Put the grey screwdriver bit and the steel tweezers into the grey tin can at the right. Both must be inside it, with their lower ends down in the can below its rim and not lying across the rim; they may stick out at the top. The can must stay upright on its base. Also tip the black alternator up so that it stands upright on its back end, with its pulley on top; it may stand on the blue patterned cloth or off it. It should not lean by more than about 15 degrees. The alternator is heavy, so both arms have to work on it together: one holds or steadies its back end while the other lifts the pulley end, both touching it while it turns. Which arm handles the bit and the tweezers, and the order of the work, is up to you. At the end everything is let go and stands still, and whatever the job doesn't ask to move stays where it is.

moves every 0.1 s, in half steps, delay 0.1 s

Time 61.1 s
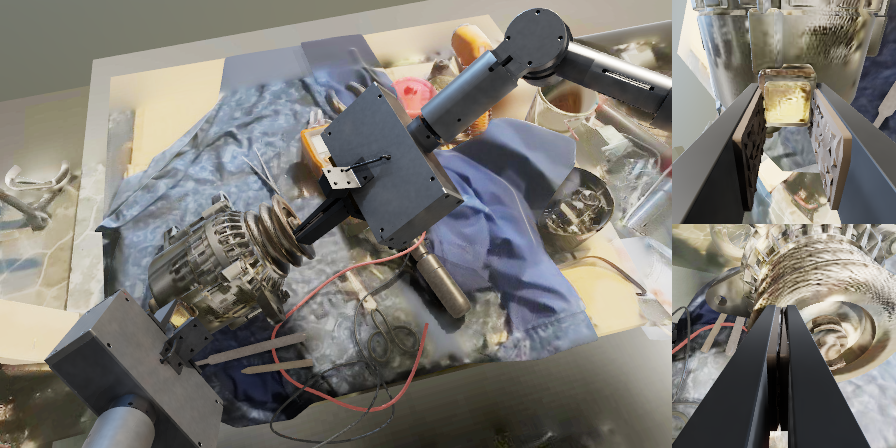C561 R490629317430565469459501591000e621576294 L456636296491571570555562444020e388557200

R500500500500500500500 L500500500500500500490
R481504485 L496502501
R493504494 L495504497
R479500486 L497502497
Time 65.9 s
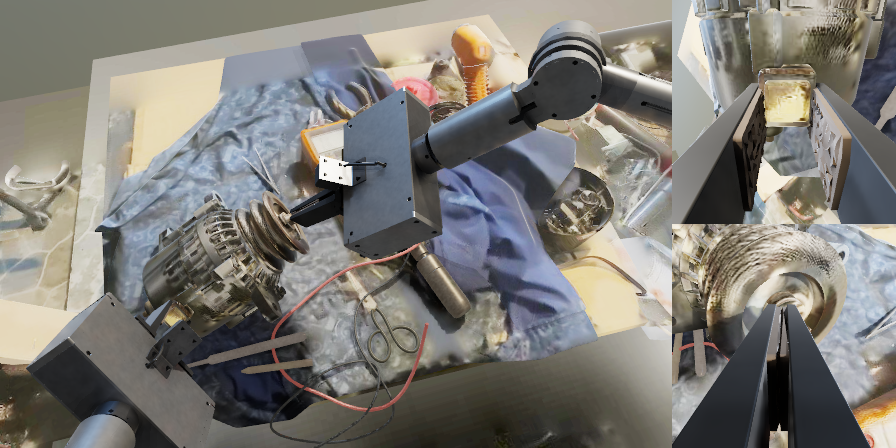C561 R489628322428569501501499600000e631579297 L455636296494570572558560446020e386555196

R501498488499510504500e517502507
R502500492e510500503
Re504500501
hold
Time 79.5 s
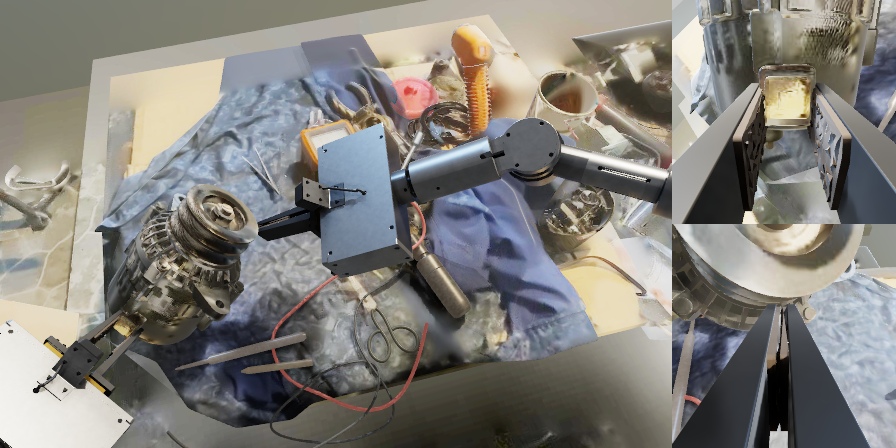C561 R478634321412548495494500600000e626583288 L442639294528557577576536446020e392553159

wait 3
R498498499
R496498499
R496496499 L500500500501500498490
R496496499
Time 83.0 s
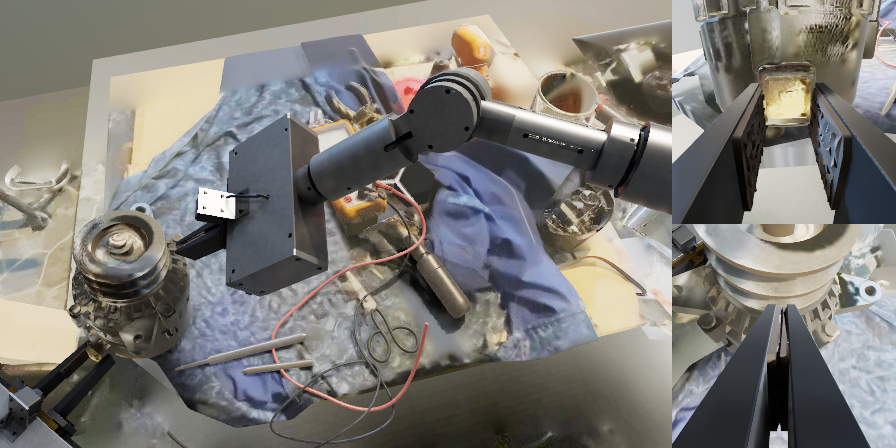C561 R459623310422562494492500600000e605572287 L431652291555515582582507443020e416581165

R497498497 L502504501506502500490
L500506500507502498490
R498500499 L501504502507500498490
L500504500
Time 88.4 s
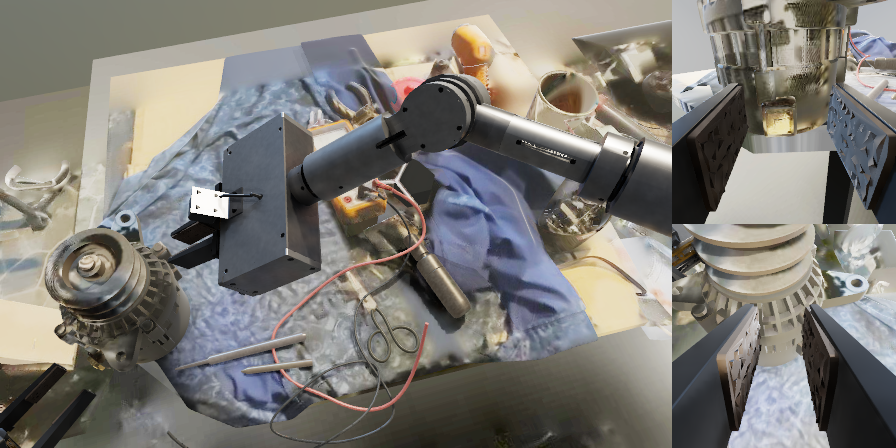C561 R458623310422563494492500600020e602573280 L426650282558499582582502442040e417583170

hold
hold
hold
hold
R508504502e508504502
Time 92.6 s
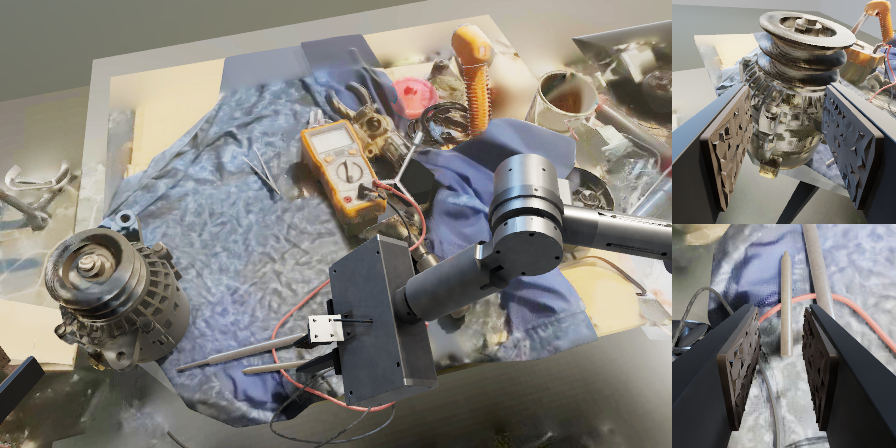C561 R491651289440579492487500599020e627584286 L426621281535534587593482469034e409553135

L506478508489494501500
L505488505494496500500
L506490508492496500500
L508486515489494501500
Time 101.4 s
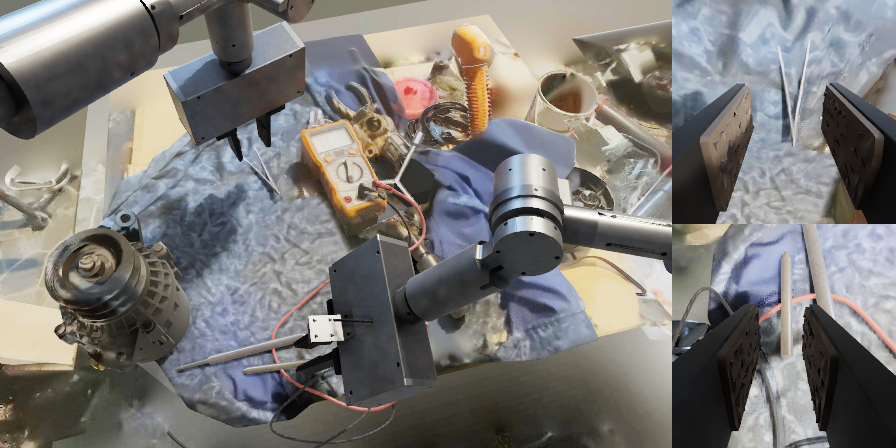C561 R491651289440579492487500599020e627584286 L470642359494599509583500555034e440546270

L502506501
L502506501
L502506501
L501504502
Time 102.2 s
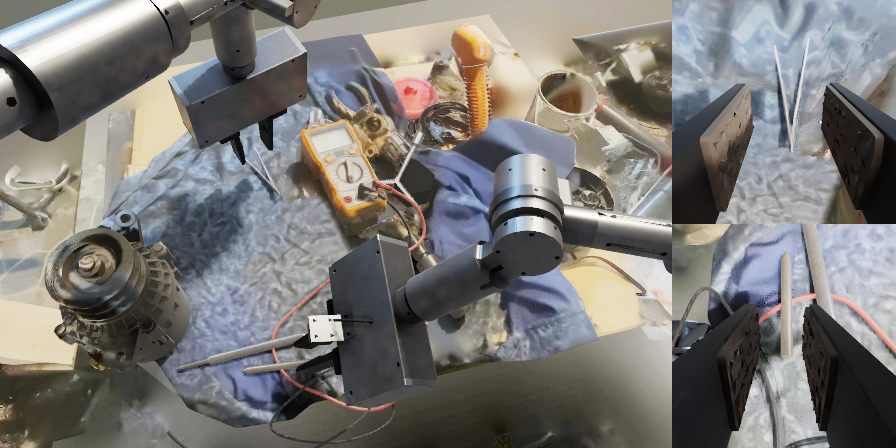C561 R491651289440579492487500599020e627584286 L471644359495599508583500555034e443547271

L502504501
L502504501
L501506502
L499506502
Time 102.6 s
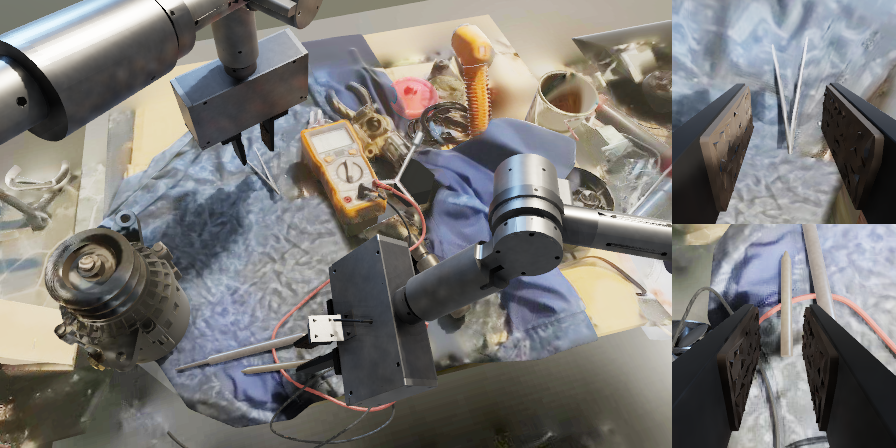C561 R491651289440579492487500599020e627584286 L471645360495600508583500555034e444547271

hold
hold
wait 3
R492510500 L502512501
R485520500 L502524501
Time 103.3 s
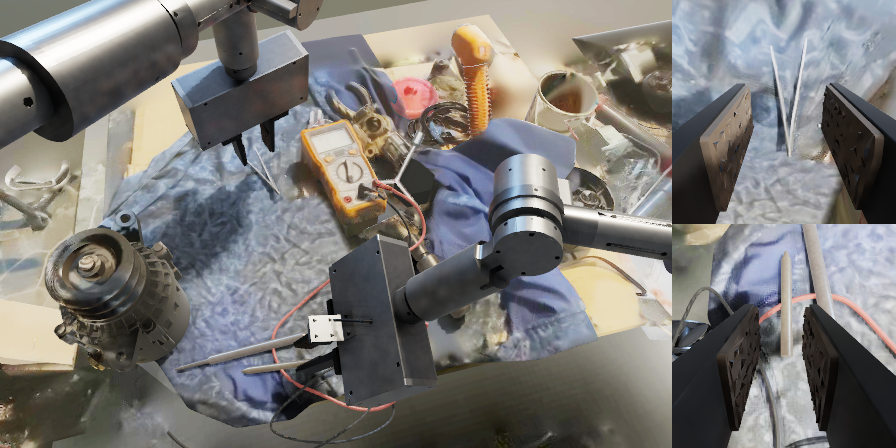C561 R490651289440579492487500599020e627584286 L471646360495600508583500555034e446547271

R485520500 L502524501
R486518498 L502524501
R488520499 L502528499
R490516499 L502524499
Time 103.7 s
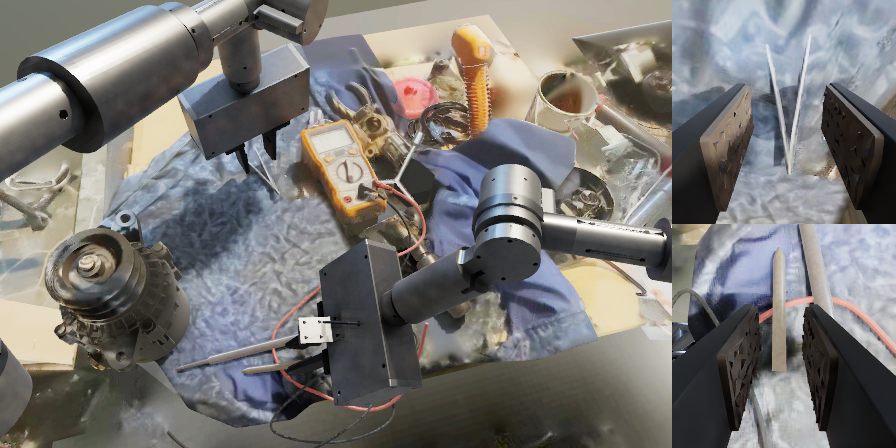C561 R487655290440579493487500599020e623584284 L471652360495600508583500555034e450549271

R492512498 L502516501
R494512498e493504481 L502512501
R496512499e493506481 L502510501
R497514497 L500510500
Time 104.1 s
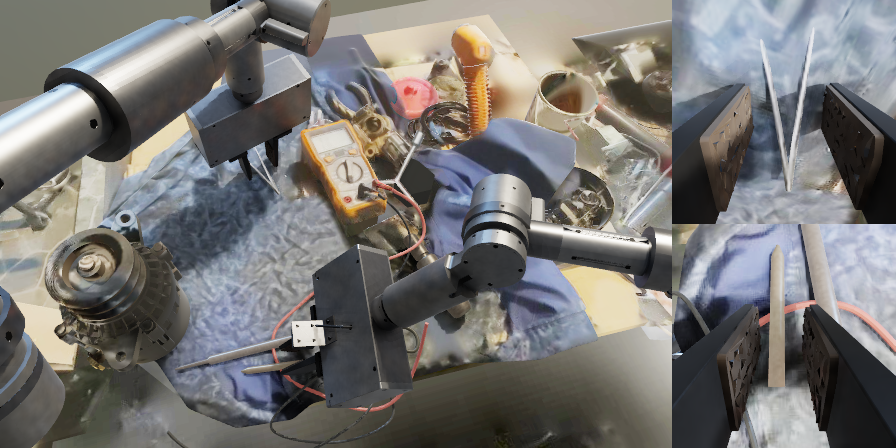C561 R486658290439579492487500599020e621584282 L472655360495600508583500555034e454550271

R501508498 L500504500
hold
R500500500500498500480 L500500500498500499466
R500500500500498500480 L500502500498500499466
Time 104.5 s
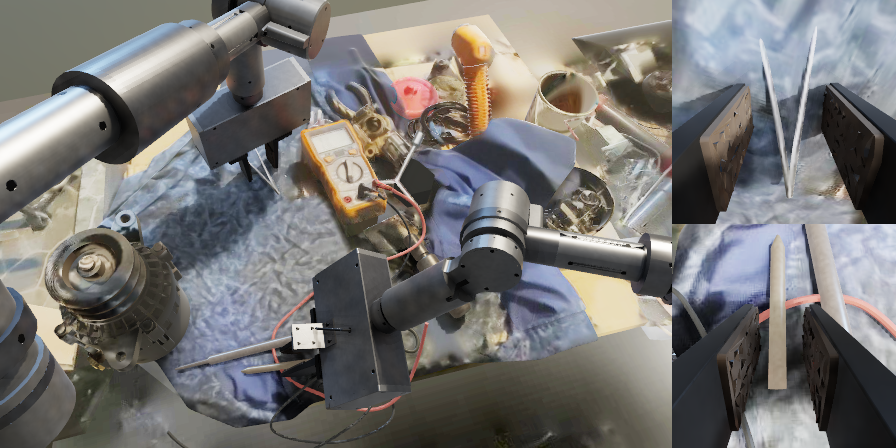C561 R486660289439579492487500599014e621584281 L471656360495600508583500555024e455550271

R500500500500500500494 L504500501500498500485
R498500499500500500494
R500500500500500500494
hold
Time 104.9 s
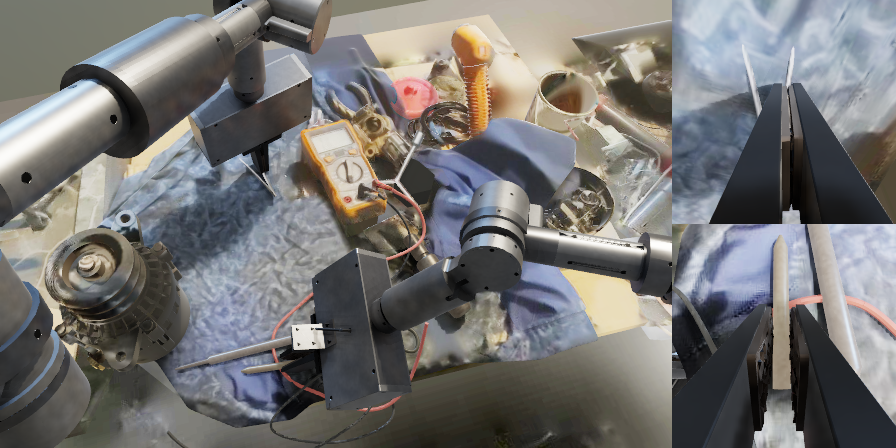C561 R486660289440579492487500599007e620584281 L472656361495600508583500555000e457549271

R500494500 L501494498
R499488498 L501488498
R500482500 L496480501
R500476500 L498474501
R500480500 L498480499
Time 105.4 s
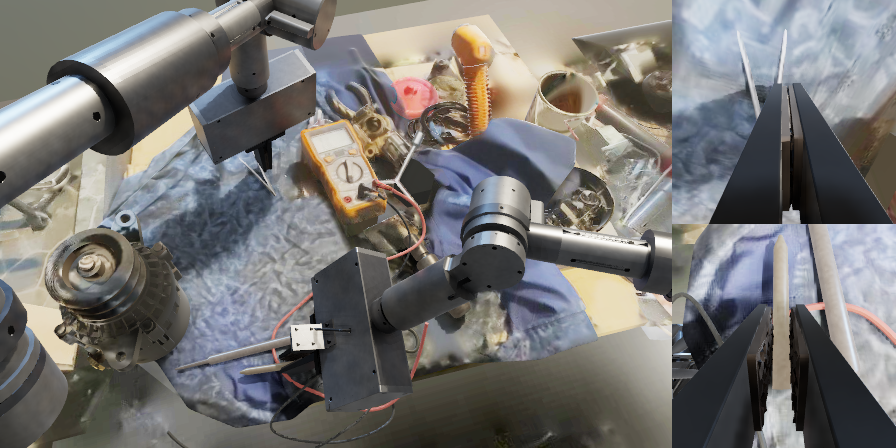C561 R486657289440579492486500599007e621584282 L473653360495600508583500555000e453549271

R500480500 L498480499
R500476500e502504494 L498476499
R499472502e502504492 L498472501
R500476500 L499476502
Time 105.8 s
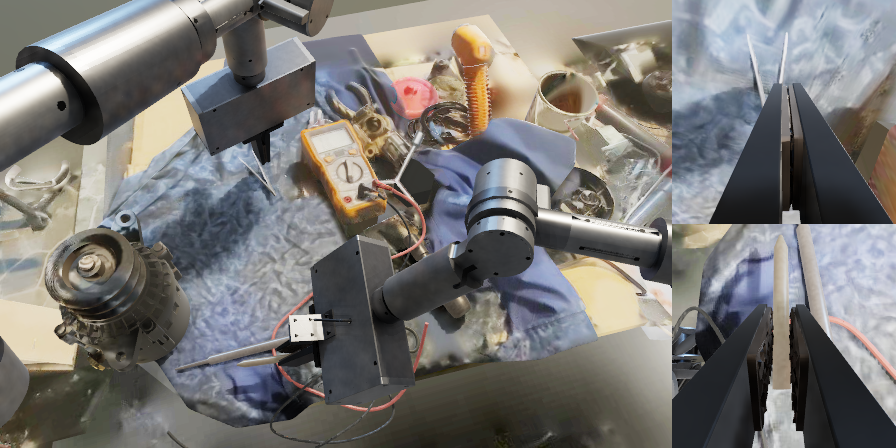C561 R486652290440579492487499599007e621584282 L473648360495600508583500555000e449548271

R501490498 L499488502
hold
hold
hold
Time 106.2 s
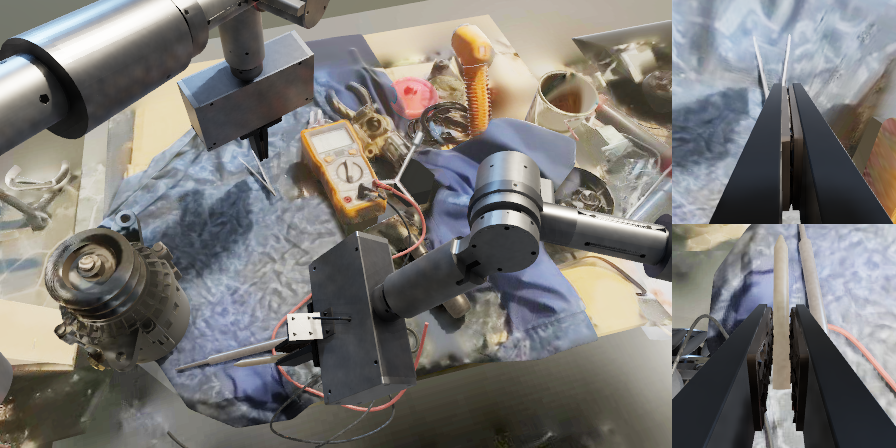C561 R485649289439579492486500599007e621584282 L473646360495600507583500555000e447547271

L497504497500496500534
L495508495500492500534
L495514495500496500520
L495518497
L497516497
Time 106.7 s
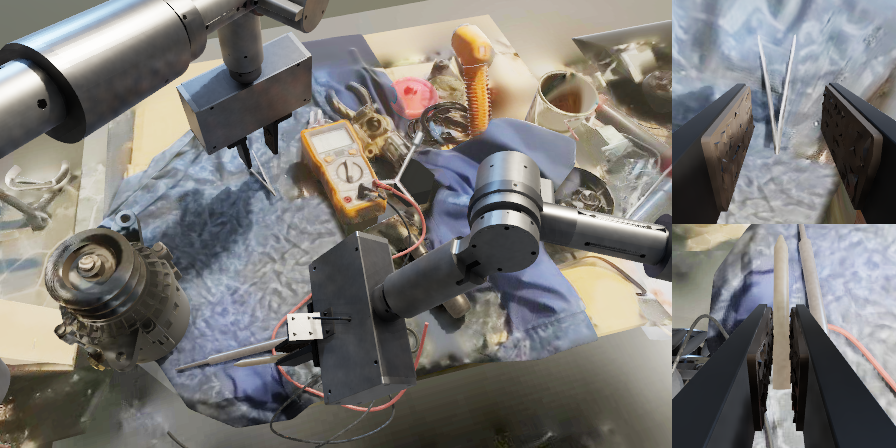C561 R485649289439579492486500599007e621584282 L472647359495600508581500558034e447548271

L497514497
L497510497
L501510498
L500510500
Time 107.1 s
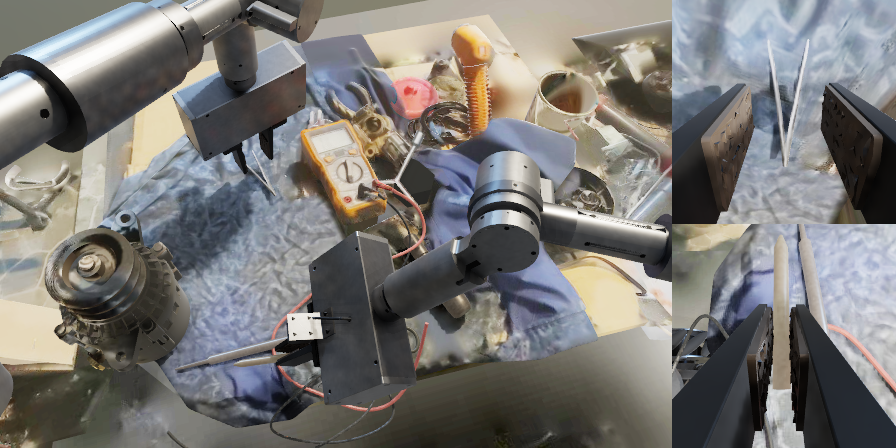C561 R485649289439579492486500599007e621584282 L470650359495600508581500559034e447549270

L500510500
L502510501
L502510501
L501506498
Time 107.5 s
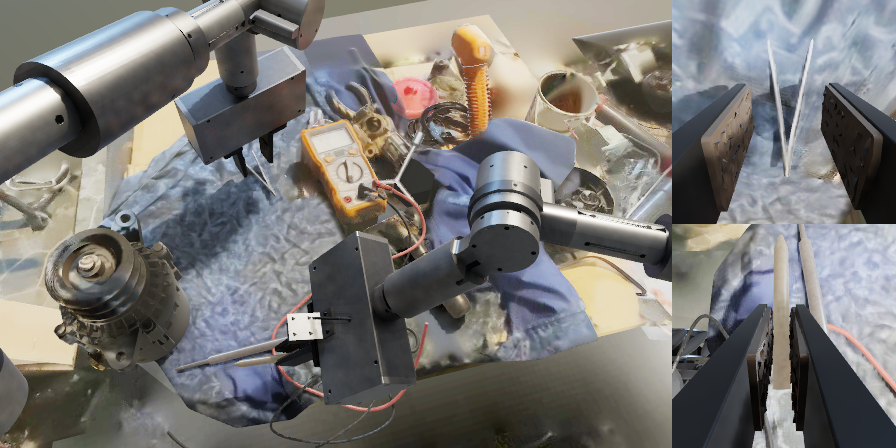C561 R485649289439579492486500599007e621584282 L470652359494600508581500558034e449549270

L501504498
L500506500
L500506500
L500506500
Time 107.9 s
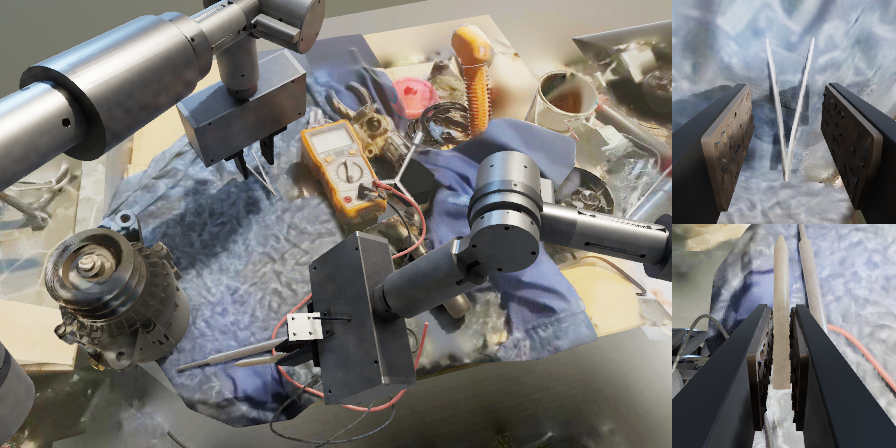C561 R485649289439579492486500599007e621584282 L470653359494600508581500558034e450550270

L500506500
L502504501
L502504501
L502504501
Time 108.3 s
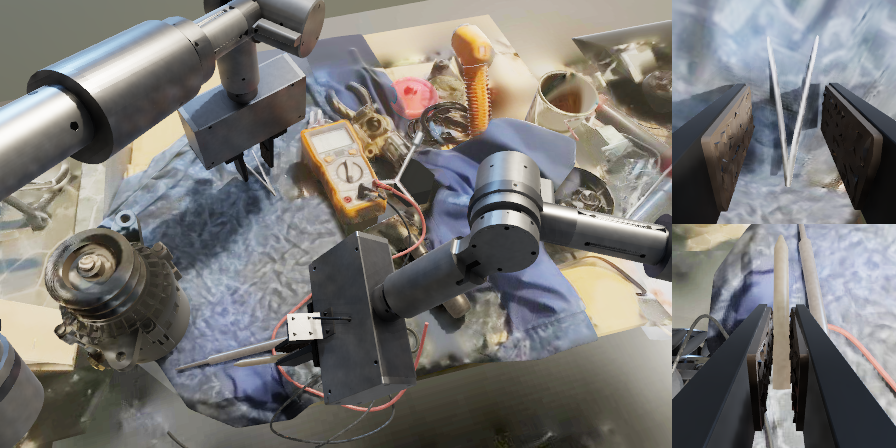C561 R485649289439579492486500599007e621584282 L470655359494600508581500559034e451550270

L500504500
L500506500
L500504500
L500504500
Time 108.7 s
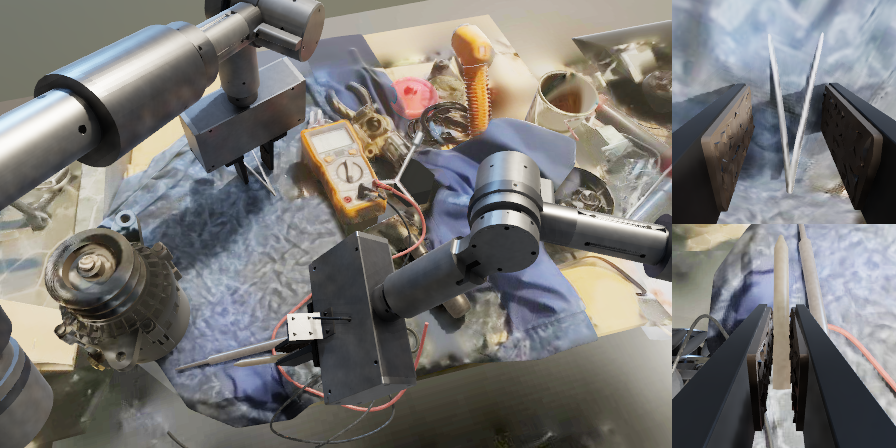C561 R485649289439579492486500599007e621584282 L470656359494600507581500559034e452550270

L500504500
L502504501
hold
hold
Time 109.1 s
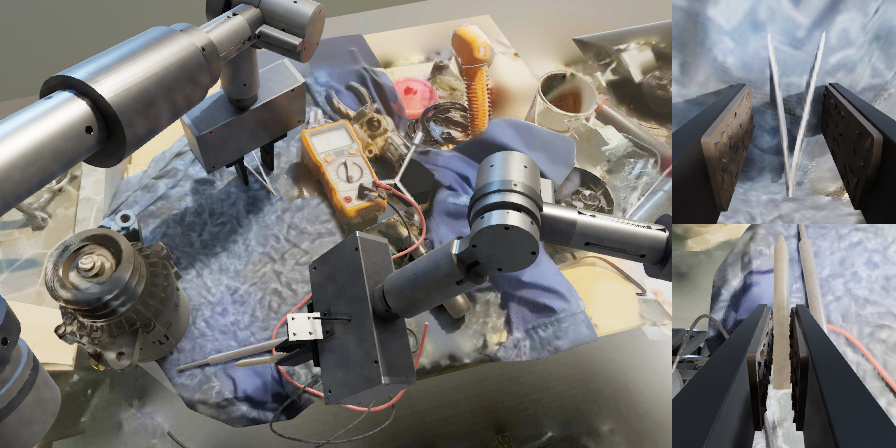C561 R485649289439579492486500599007e621584282 L470656359494600507581500559034e453551270

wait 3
L501502498
hold
L500502500500498500466
L500502500500498500466
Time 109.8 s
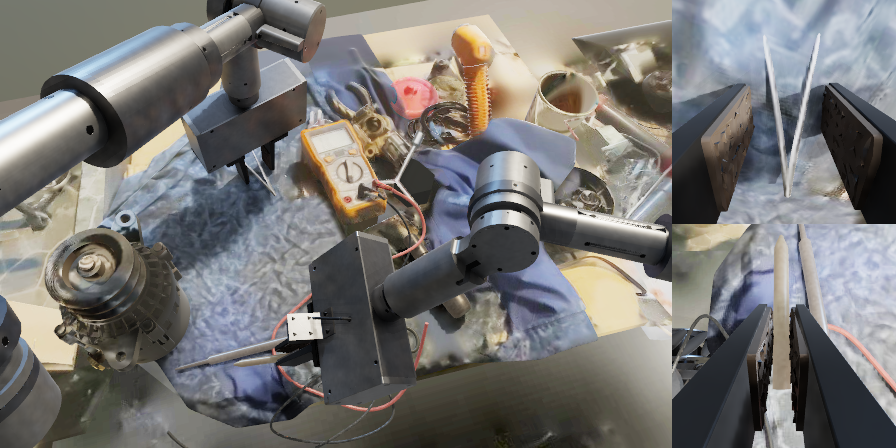C561 R485649289439579492486500599007e621584282 L470656359494600508581500558024e453550270

L498500499500500500485
hold
hold
hold
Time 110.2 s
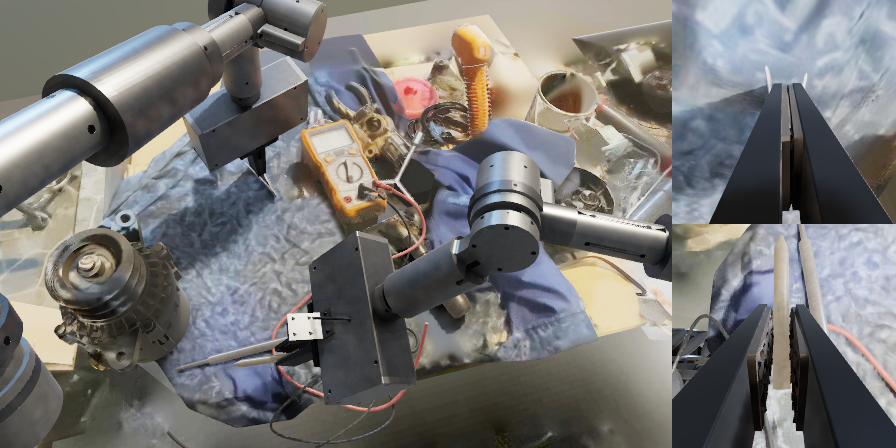C561 R485649289439579492486500599007e621584282 L471656360495600508581499558000e453550270

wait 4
L501498498500500500530
L500494500500500500530
L501496498498500499517
L505498497
L505500497499500498500
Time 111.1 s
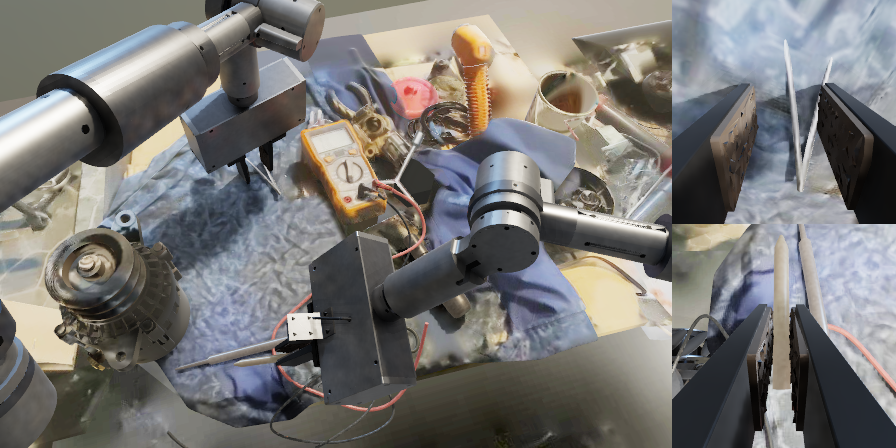C561 R485649289439579492486500599007e621584282 L470656359495600507581500559030e452550270

hold
L502500499498500499500
L502500499496500499500
L505500497
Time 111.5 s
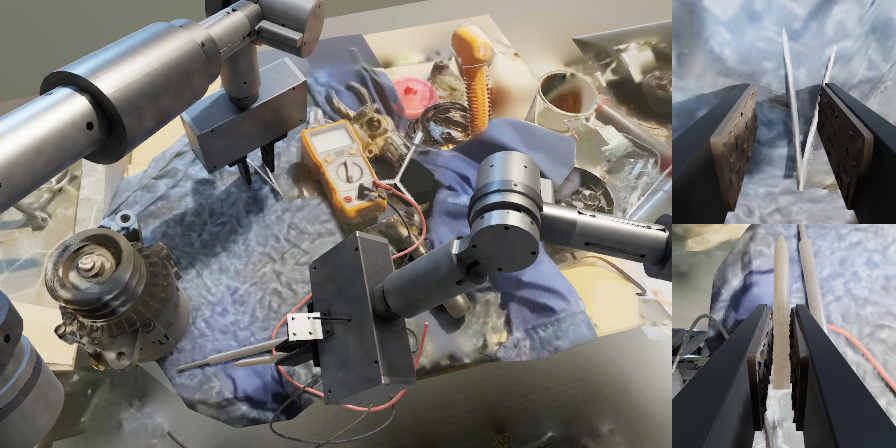C561 R485649289439579492486500599007e621584282 L471656358496600506581500559030e453550270

L505500497499500498500
L500502500
L499502502
L502502501
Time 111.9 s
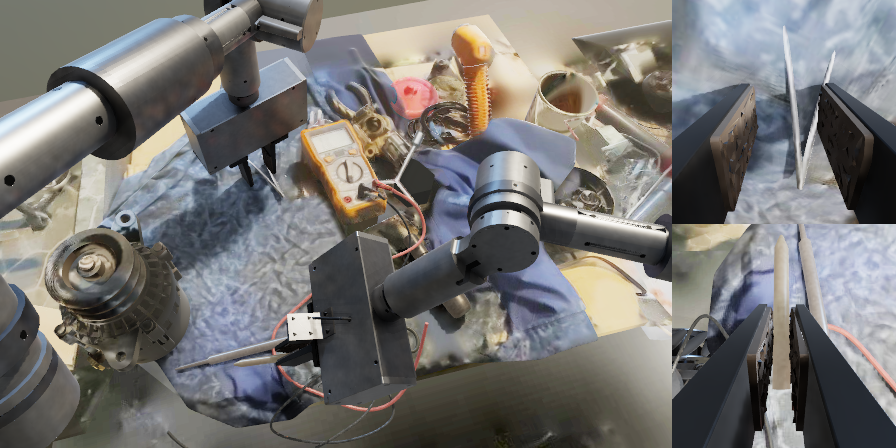C561 R485649289439579492486500599007e621584282 L471656358497600504581500559030e455550271

L502504501
L499506502
hold
hold
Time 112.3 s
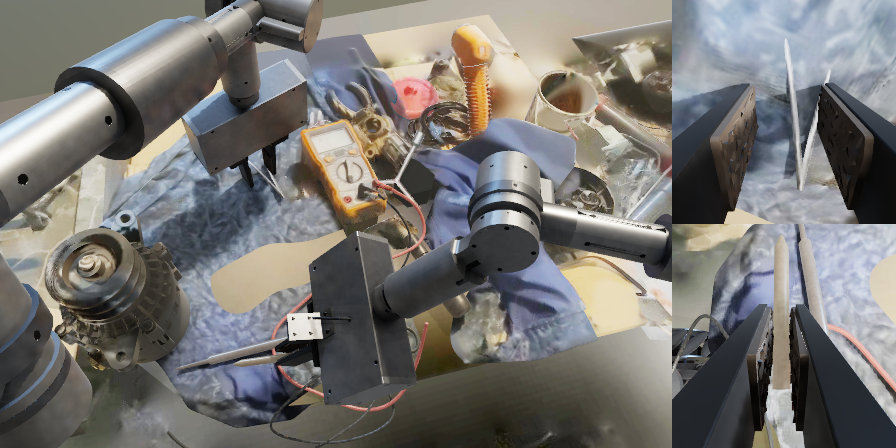C561 R485649289439579492486500599007e621584282 L471657358497600504581500559030e457550271

hold
hold
L502496501
L502490501
L500490500
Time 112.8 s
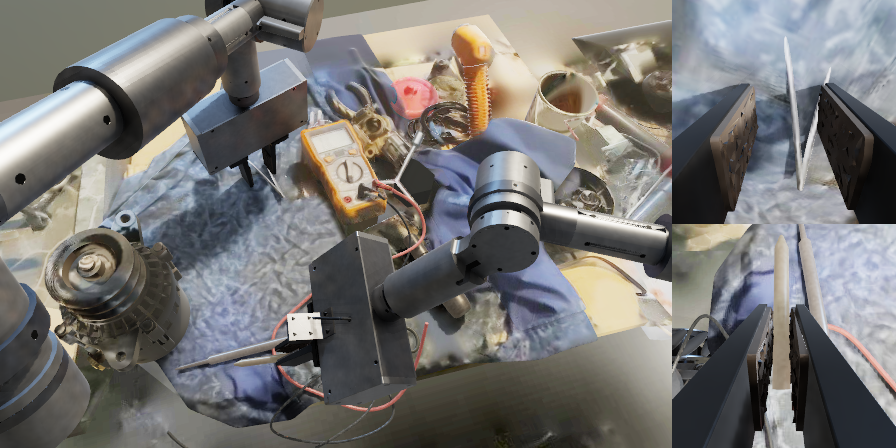C561 R485649289439579492486500599007e621584282 L471656358497600504581500559030e456550271

L498490501
L501494502500504500506
L505496503500508500506
L507498504500508500500
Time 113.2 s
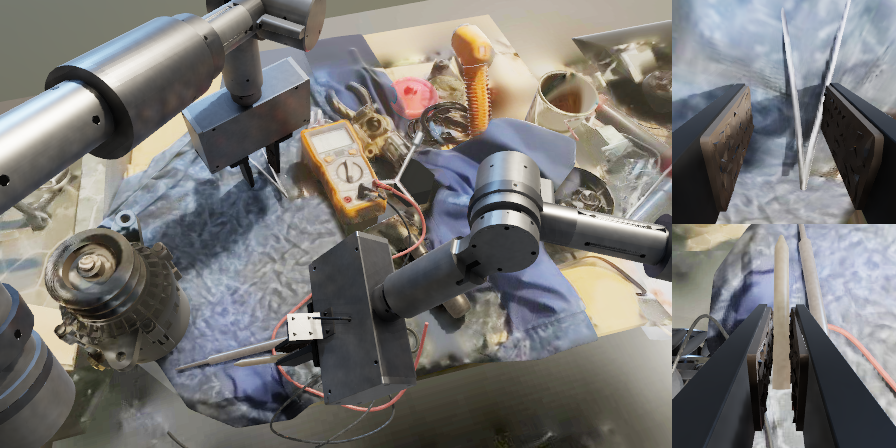C561 R485649289439579492486500599007e621584282 L472656357497600504582500557035e455550271

L503498503
L505498503
L503500503
L505500503
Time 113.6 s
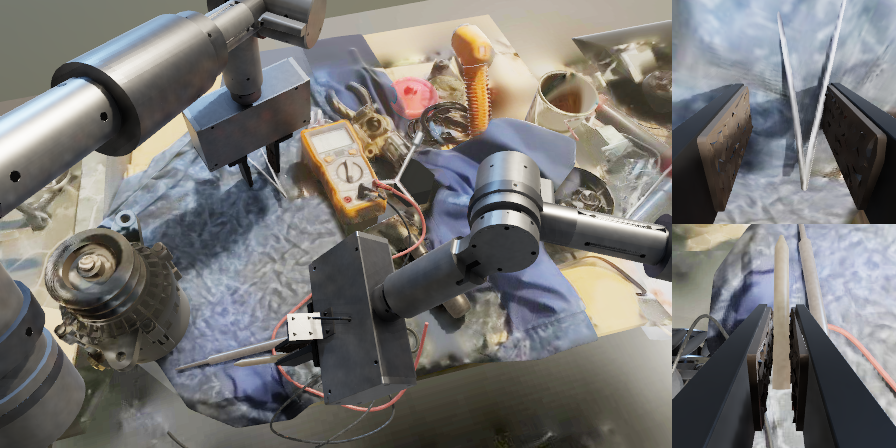C561 R485649289439579492486500599007e621584282 L472656357497600503583501555035e456549271

L505500503
L505498503
L501500502
L501502502
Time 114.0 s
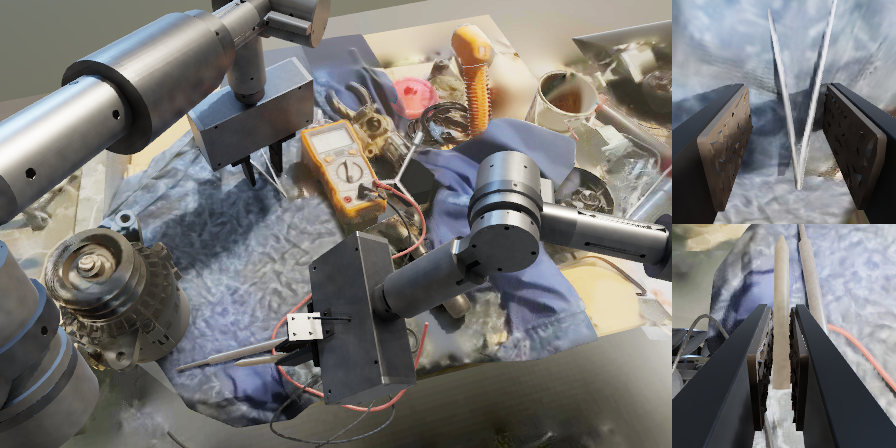C561 R485649289439579492486500599007e622584282 L473656358497600503583501555035e458549271

L502504501
L501504502
L499502502
L501502502e498502499
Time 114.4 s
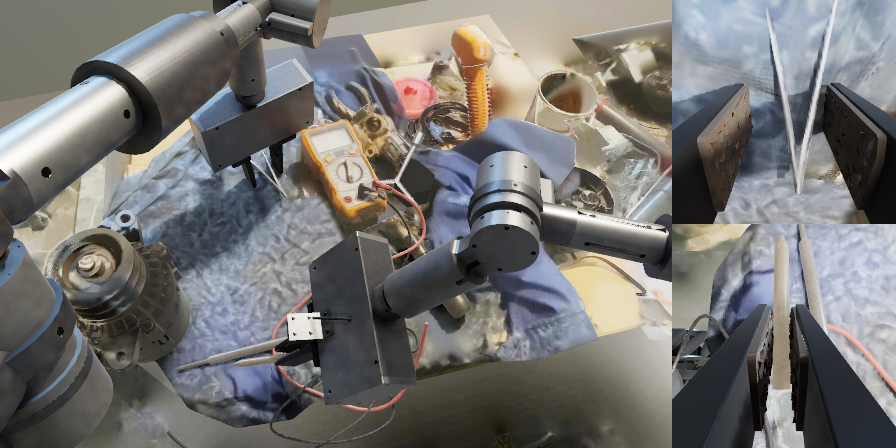C561 R485649289439579492486500599007e622584282 L473656358497600503584500555035e460549271

L499504502
L502504501e500502500
hold
hold
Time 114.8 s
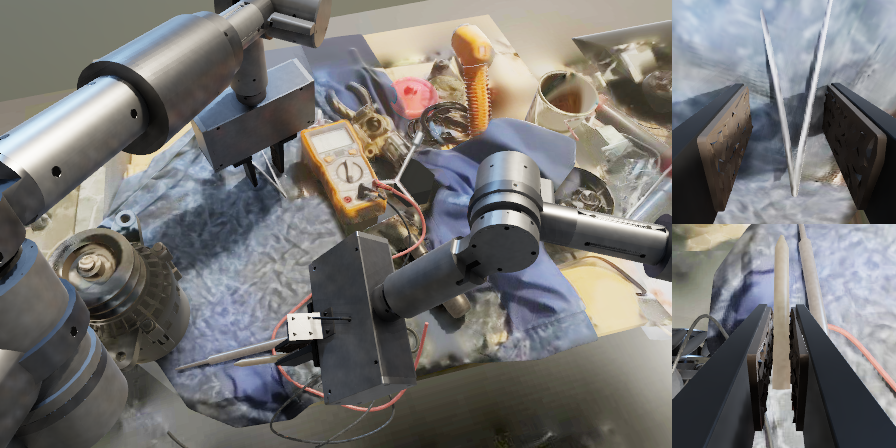C561 R485649289439579492486500599007e622584282 L474657358497600504583500555035e461549271

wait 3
L502502501
L502500501500500500495
L499500502500500500495
L499500502500500500495
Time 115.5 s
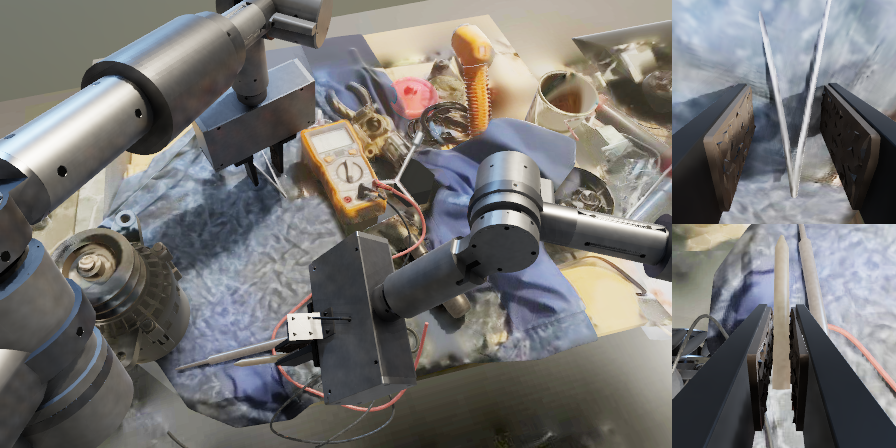C561 R485649289439579492486500599007e622584282 L474657358497600504584500555032e462549271

L502500501502498501495e488504499
L500500500502500501495e484504498
L496502499500500500495
L498500499498500499495
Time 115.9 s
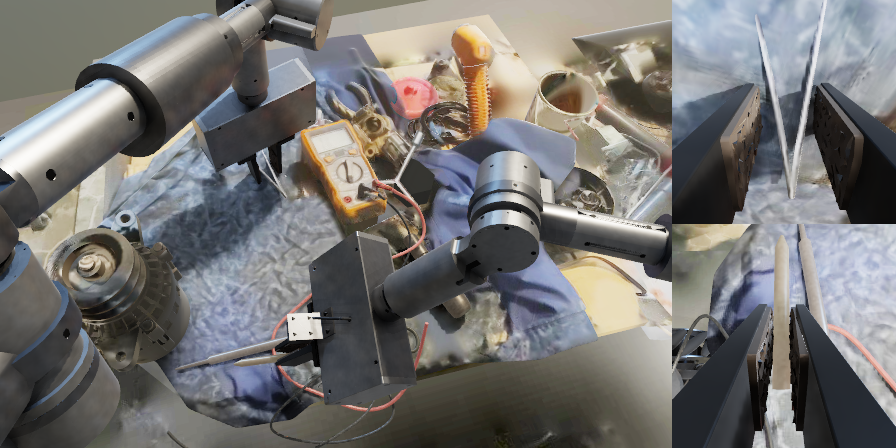C561 R485649289439579492486500599007e622584282 L474657359497600505584500555024e460550271

L499500498500500500495
L502500499500498500495e492504498
L496502499500498500495e506500500
L502500499500500500495
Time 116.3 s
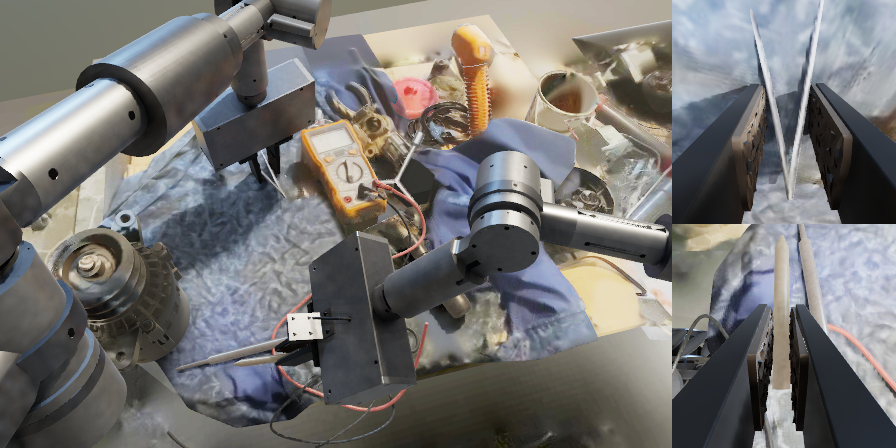C561 R485649289439579492486500599007e622584282 L474657359497600505584500555020e460550271

L499500498500500500508
hold
Le512498501
Le516498502
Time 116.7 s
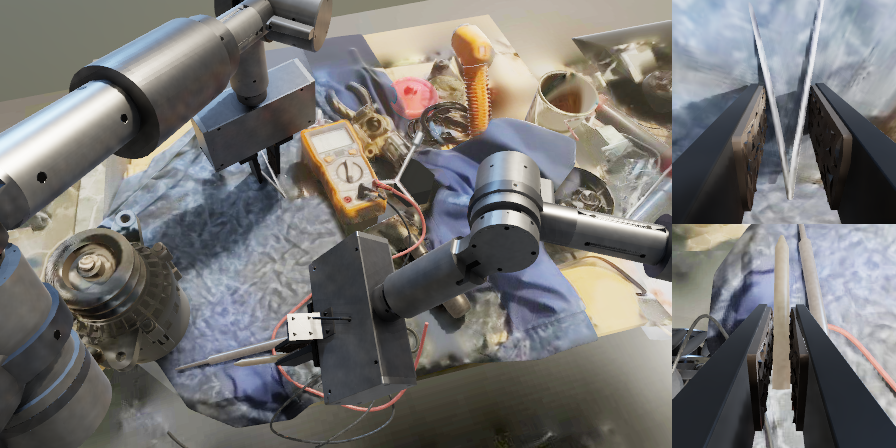C561 R485649289439579492486500599007e622584282 L474657359497600505584499555020e459550271

Le516498502
L500498500e508496502
L500494500e501496502
L498482499
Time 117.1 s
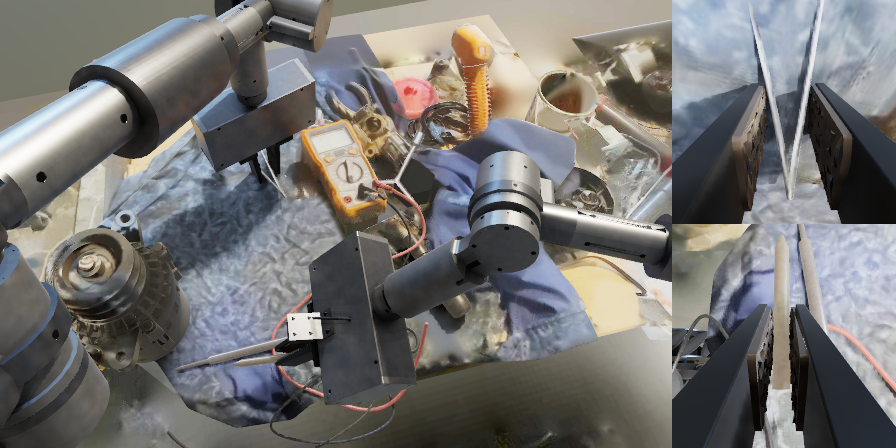C561 R485649289439579492486500599007e622584282 L474657359497600505584500555020e458550271

L498474499
L498480499e485496502
L496480501
L500476500e485492502
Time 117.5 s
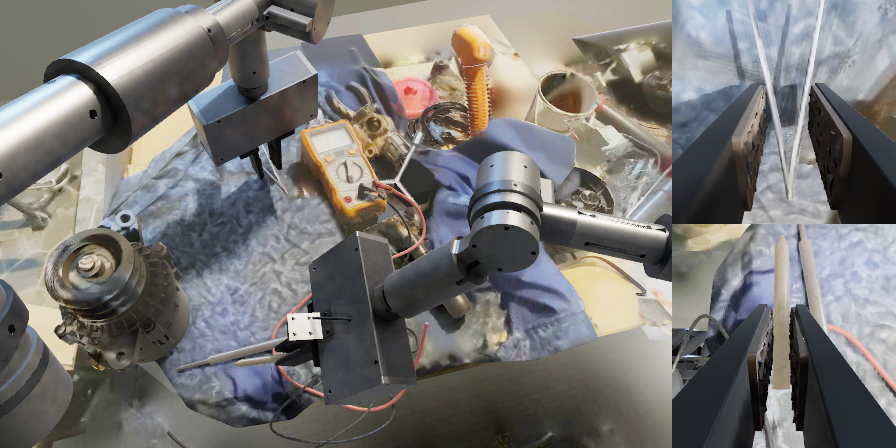C561 R485649289439579492486500599007e622584282 L475653358498600505584499554020e453549271

L499472502
L498472501
L498484499
L498496499
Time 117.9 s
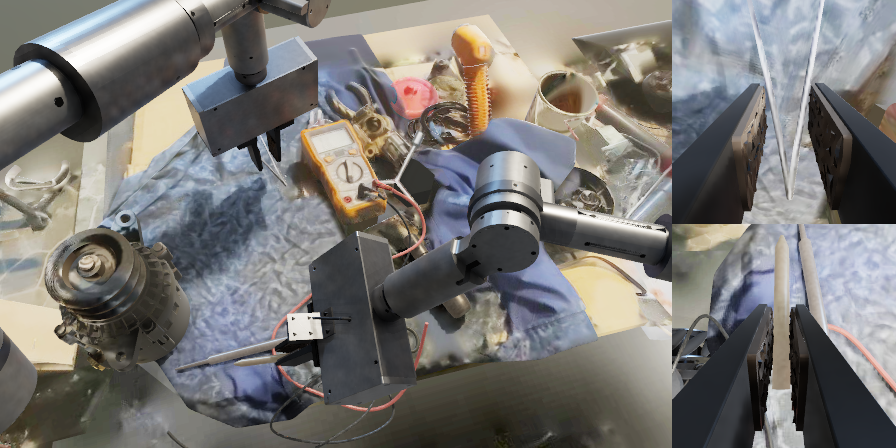C561 R485649289439579492486500599007e622584282 L475647358498600505584499554020e449548271

hold
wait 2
R508494510504496499494e504498507
R526478540516488496494e516494525
R556456577530476489494e530486550
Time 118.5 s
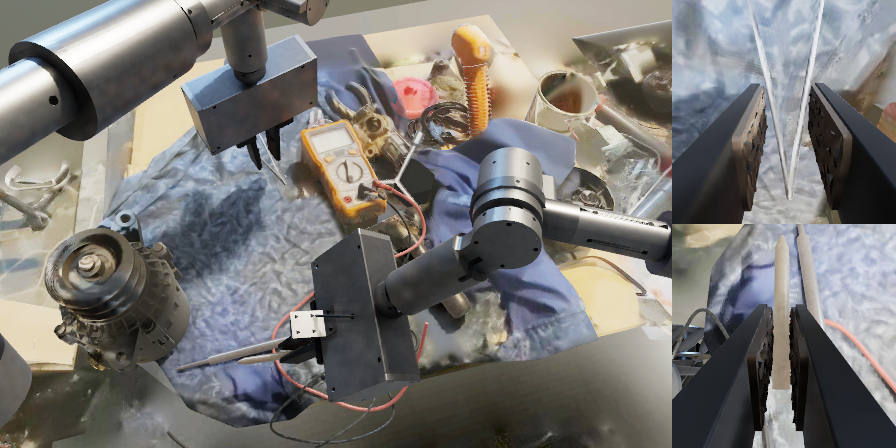C561 R487648291441580493484497599007e623584284 L475647358498600505584499554020e449548271

R584436610543466485494e546476568
R611416634553462479494e559468580
R634400646562460471494e566458586
R652386651565460466494e572448586
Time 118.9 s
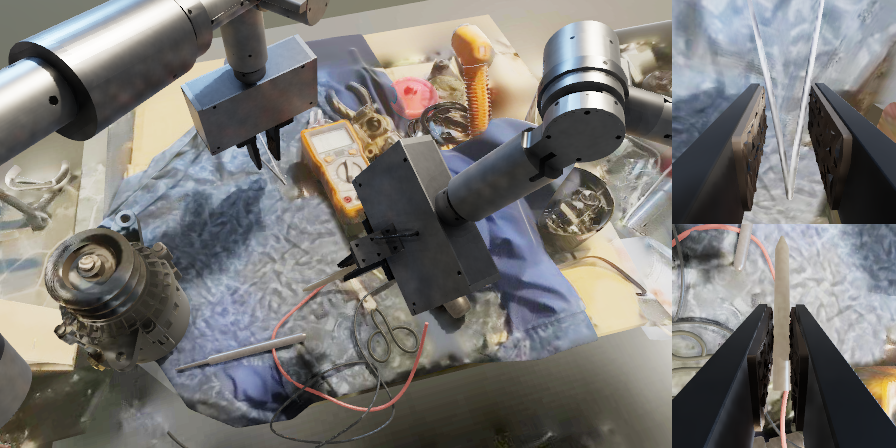C561 R507633314453588507456469584007e633578298 L475647358498600505584499554020e449548271

R663376641564464461494e576442581
R665372625559470458494e574438572
R658376605553478458494e569440560
R638390581545484464494e560446545
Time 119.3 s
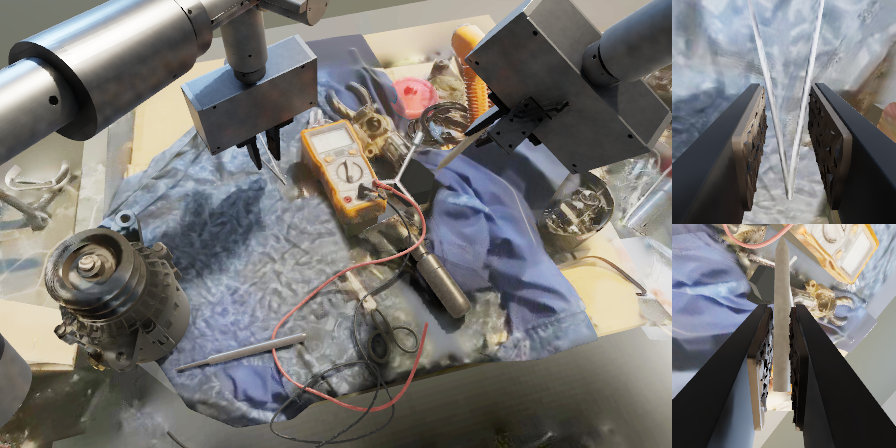C561 R542607343474588539425456550007e648567314 L475647358498600505584499554020e449548271

R606416553533490472494e547458531
R562450529519496484494e528474518
R522482512507498496494e513490506
R503496503
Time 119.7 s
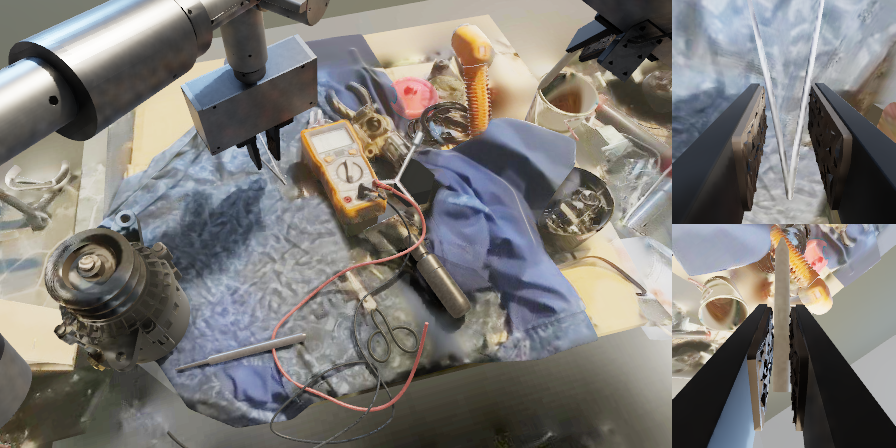C561 R561591353486582555415461536007e657559320 L475647358498600505584499554020e449548271

hold
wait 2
R502504509499502498494e498500499
R506510533497506495494e490502497
R513518559494512492494e486506496
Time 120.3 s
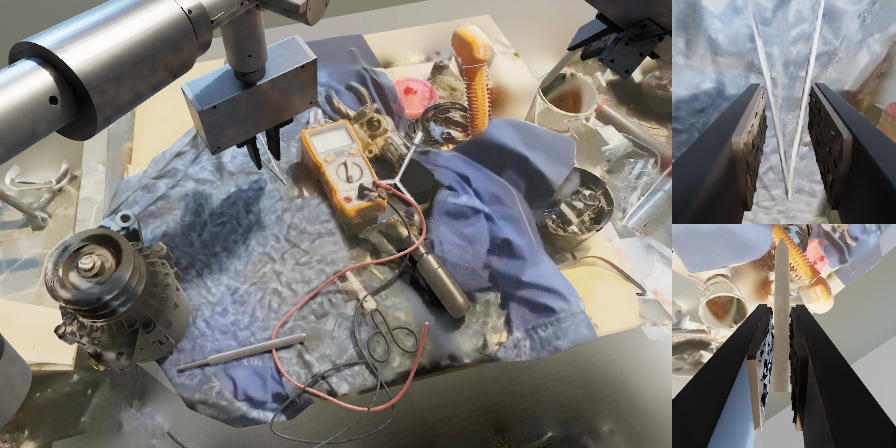C561 R562592355487583555415463536007e657559320 L475647358498600505584499554020e449548271

R524530579491516489494e479508494
R534544588487518488494e477510492
R547558587483520485494e473512491
R558570578480520482494e470512490
